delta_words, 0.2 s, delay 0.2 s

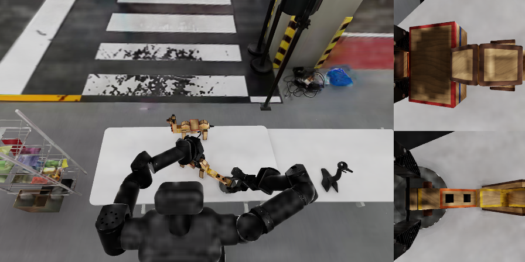R 243 1347 440, -44 87 24, 50 1 87, 63. L 48 1277 550, 23 97 -13, 49 0 87, 31. Camera 1429, 1 85 53, 100 -2 0

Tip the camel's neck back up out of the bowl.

R left 1 up 35 away 1 tipaway 0 close 4 L tipaway 0 close 3
